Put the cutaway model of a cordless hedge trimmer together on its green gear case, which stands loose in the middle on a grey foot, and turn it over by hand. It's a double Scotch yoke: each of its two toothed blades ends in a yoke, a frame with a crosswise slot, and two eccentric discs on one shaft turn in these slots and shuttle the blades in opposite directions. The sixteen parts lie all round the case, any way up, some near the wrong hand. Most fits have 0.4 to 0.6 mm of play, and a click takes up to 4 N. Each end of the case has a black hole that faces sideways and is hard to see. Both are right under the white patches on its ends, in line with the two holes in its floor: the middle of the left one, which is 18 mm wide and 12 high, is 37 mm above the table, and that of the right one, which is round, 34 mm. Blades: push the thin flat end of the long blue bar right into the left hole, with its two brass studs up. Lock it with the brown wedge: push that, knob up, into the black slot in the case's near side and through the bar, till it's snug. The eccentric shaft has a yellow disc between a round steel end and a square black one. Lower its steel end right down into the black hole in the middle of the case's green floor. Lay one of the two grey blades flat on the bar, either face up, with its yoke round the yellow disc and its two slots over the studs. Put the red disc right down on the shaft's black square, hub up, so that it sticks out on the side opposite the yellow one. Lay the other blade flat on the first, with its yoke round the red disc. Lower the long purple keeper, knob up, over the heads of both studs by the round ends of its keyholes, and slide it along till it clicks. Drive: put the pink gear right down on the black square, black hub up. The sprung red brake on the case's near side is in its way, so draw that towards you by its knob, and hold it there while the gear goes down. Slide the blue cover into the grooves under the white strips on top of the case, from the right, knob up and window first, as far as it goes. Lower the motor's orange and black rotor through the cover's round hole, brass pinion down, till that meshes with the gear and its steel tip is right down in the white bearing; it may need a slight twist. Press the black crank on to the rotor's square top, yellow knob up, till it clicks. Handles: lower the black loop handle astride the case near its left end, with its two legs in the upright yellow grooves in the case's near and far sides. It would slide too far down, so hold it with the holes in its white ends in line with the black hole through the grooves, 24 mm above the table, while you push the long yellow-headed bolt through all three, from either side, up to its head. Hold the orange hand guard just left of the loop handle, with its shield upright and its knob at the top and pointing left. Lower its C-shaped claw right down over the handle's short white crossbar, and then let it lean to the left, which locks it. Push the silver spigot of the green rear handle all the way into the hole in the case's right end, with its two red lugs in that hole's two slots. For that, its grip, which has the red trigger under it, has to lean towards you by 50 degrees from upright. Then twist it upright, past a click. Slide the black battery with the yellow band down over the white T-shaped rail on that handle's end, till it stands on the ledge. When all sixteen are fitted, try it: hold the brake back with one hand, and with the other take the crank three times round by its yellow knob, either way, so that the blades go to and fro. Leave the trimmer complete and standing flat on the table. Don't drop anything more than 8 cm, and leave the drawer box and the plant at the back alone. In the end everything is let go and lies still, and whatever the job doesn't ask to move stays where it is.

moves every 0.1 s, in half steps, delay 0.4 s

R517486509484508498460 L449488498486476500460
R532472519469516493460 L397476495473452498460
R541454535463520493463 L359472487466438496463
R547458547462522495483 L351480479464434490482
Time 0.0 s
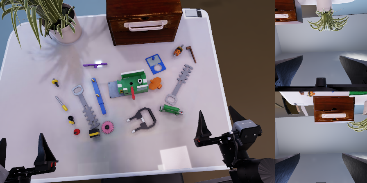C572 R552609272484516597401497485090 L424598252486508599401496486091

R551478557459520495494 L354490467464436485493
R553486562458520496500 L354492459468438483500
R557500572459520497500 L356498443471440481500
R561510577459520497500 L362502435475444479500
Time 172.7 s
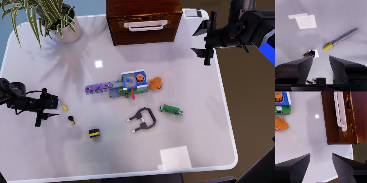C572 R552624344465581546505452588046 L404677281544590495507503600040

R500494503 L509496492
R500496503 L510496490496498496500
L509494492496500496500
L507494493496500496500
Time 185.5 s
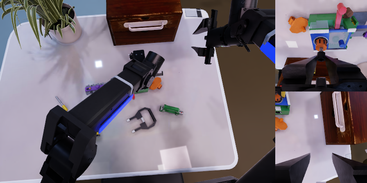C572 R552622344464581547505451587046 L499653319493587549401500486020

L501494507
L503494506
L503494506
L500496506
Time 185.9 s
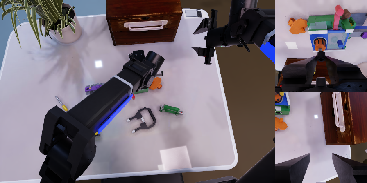C572 R552622344464581547505451587046 L499652319492588548401499486020

L500498506
hold
hold
hold
hold
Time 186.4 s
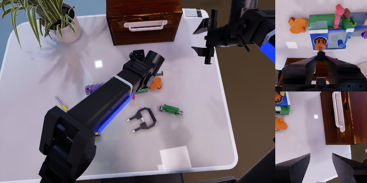C572 R552622344464581547505451587046 L499652319493587548401499486020

hold
L500502500
L501506501504500499490
L501510501
L500510500
L497510497
L496516493496500501490
L499512493496496501490
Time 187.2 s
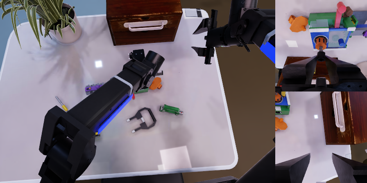C572 R552622344464581547505451587046 L499652320493586550401500485020

L502510493494492500490
L502512493496498501490
L500514492494508503490
L499514490496516504490
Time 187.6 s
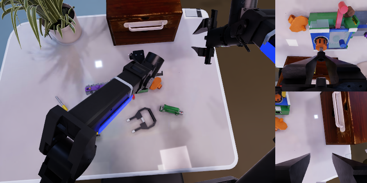C572 R552622344464581547505451587046 L499653320493586551401501485020

L500516486494524503490
L501516483496508501490
L496514484494488500490
L492514486494472500490
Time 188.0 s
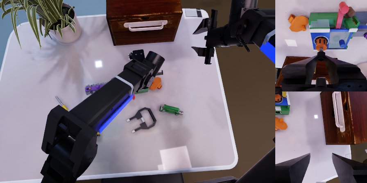C572 R552622344464581547505451587046 L499653320493586551401500486020

L485512487496466501490
L486512491497494503490
L486510497497522503490
L494510500494536503490
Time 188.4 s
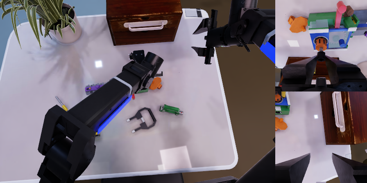C572 R552622344464581547505451587046 L499653320492586551401501483020

L499510501494536503490
L503512497494506503490
L507514496496478501490
L506514492496466501490
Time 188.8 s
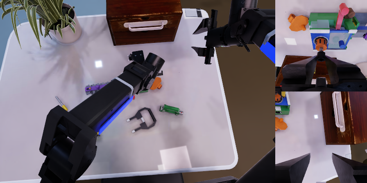C572 R552622344464581547505451587046 L499653320495586551401502488020

L502514490497466500490
L499516484497496500490
L495516483496524501490
L493516484496536501490
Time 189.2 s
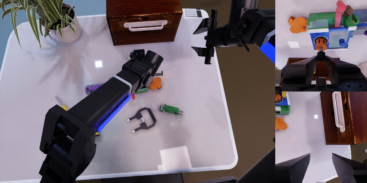C572 R552622344464581547505451587046 L499653320491586549401499483020

L490514487494534500490
L493512493494506500490
L496512496494480500490
L496512496496478501490
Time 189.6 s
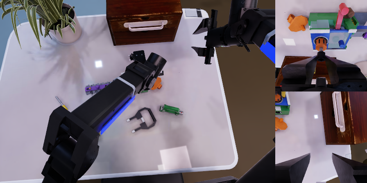C572 R552622344464581547505451587046 L499653320492585552401500485020

L493512496497488503490
L499512496499500501490
L502512496
L502518496
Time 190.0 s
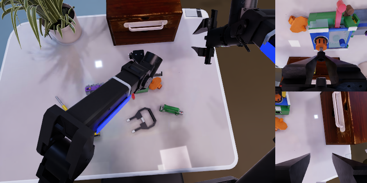C572 R552622344464581547505451587046 L499653320493586551401501485020

L502522496
L500528494
L500532494
L500500500500500500490
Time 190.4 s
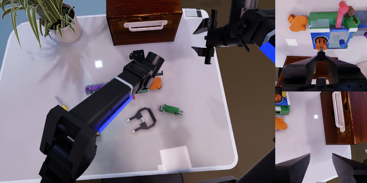C572 R552622344464581547505451587046 L499653320493586551401501485020

hold
L500504497
L499506499
L500508497497508500490
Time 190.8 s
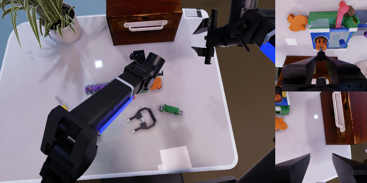C572 R552622344464581547505451587046 L499653320492585552401500484020

L500508494494516500490
L502508496494528500490
L502508496496536498490
L502508496497540500490
L502510496497542500490
L502510496499542501490
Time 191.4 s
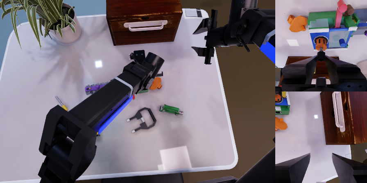C572 R552622344464581547505451587046 L499653320496585552400500492020

L502510496499542501490
L502510496499542501490
L502510496497542500490
L503510494497542500490
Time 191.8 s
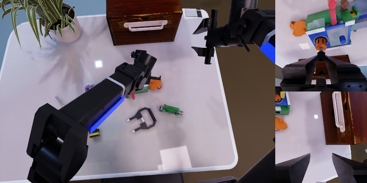C572 R552622344464581547505451587046 L499653320507586551401500512020

L503510494499542501490
L503510494499542501490
L503508494500542500490
L503510494499528499490
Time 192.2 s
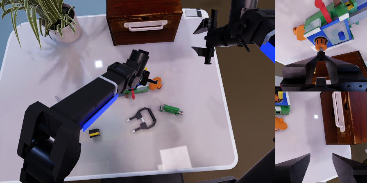C572 R552622344464581547505451587046 L499653320520586547408500539020

L503512494499514499490
L503518494497506500490
L502520496
L502520496
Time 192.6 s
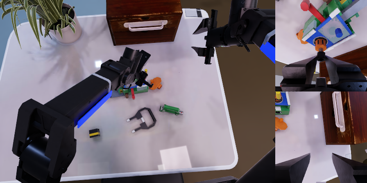C572 R552622344464581547505451587046 L499654320528586543417499556020

L502520496
L500524492
L498526489494502500490
L496524487493502501490
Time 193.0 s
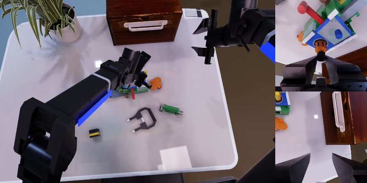C572 R552622344464581547505451587046 L499655320529586542419499559020

L496524484491502503490
L493526481491500503490
L493526481491502503490
L494530479490502504490
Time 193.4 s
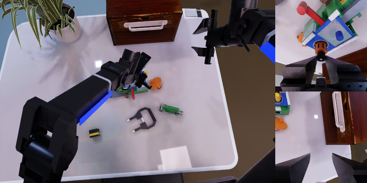C572 R552622344464581547505451587046 L500657320530586541419500559020

L491536476489502505490
L489536474489502505490
L489536474489502505490
L491536476489502505490
L491534476489500505490
L491534476489500505490
L491534476490500504490
L491534476490502504490
L491534476489502505490
L500500500500500500490
hold
L500504497
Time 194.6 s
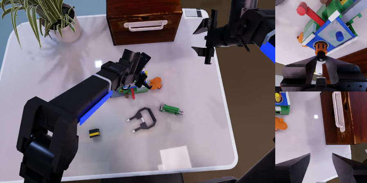C572 R552622344464581547505451587046 L500657320530586541420500559020

L499506496
L500508494497502500490
L500510492
L499514487494502500490
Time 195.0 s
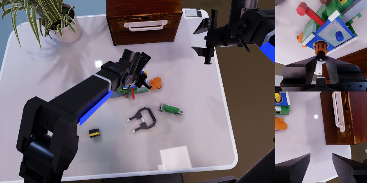C572 R552622344464581547505451587046 L500657320530586541420500560020

L496518484493502501490
L496518484493502501490
L493522481491502503490
L491528478490502504490
L492526480490502504490
L491530476489500502490
L488536473487500504490
L489536474487502504490
L489534474489502505490
L491532476489500505490
L491532476489500505490
L491534476489500505490
L491534476489502505490
L491534476489502505490
L491532476489500505490
L491534476489500505490
L493522484493500504517
L497510494497502503517
L493496484496502501513
L491482470493504498500
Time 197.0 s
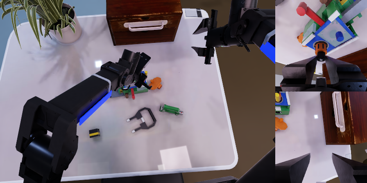C572 R552622344464581547505451587046 L500657320530586541420500560020

L483474447493510501500
L479464437496514501500
L473496407493526504500
L472528386491536505500
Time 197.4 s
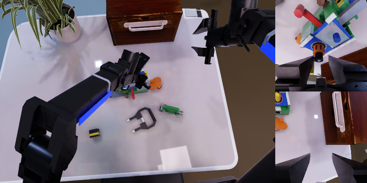C572 R552622344464581547505451587046 L498657319528587541419498559036

L474560379491542505500
L482570385493542504500
L489576395494540503500
L493580399494538500500
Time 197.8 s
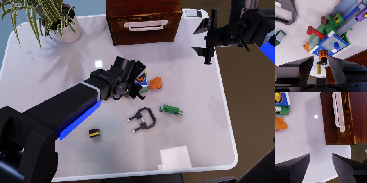C572 R552622344464581547505451587046 L492655305528589535425497566036

L505586421496532498500
L515592434494526497500
L517554465497516494500
L512518483497508494500
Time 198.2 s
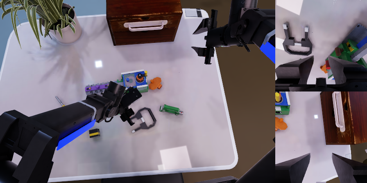C572 R552622344464581547505451587046 L485671282530593522444498583036

L513496496500504494500
L507496493
L506498492
L506498489496504496500
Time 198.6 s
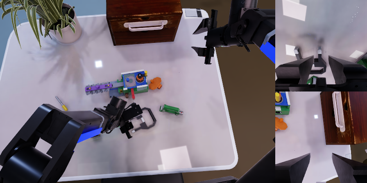C572 R552622344464581547505451587046 L486682274531593518453499588036

L506498492
L504498493
L502500496
hold
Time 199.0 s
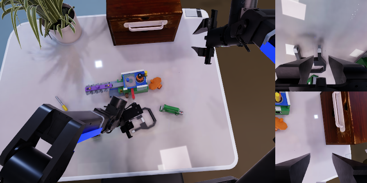C572 R552622344464581547505451587046 L487682274532593518454499589036

hold
hold
hold
L504510502500500500494
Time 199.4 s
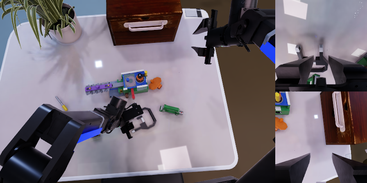C572 R552622344464581547505451587046 L487682274534593516455501589036

L507516504500498500494
L508520506
L507514507
L507514507
L505514509
L504518507
L505518506
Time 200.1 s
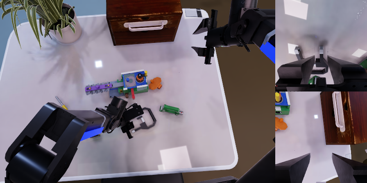C572 R552622344464581547505451587046 L488685274534593516455501589031

L505514506
L503508506
L500504506
L498502504
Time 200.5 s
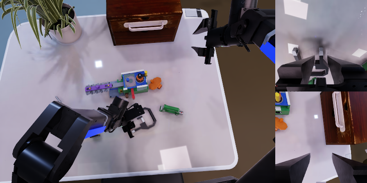C572 R552622344464581547505451587046 L489687275534593516455501589031

L498502504
L498502504
hold
hold
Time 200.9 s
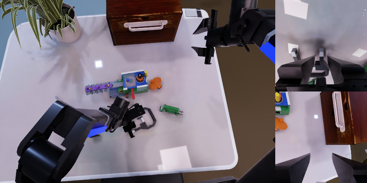C572 R552622344464581547505451587046 L490688275534593516455501589031

hold
hold
R500500500500500500482 L500500500500500500470
R500500500500500500482 L500500500500500500470
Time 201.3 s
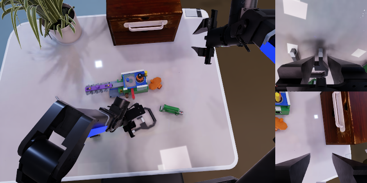C572 R552622344464581547505451587046 L490688275534593516454501589031

R497532462491482503489 L500480500500500500483
R491564423481464504500 L499460499500500500492
R486582386476450512500 L518446505496488479492
R480578373477444516500 L538444511493476457492
R474564362481444529500 L558444509484468436492
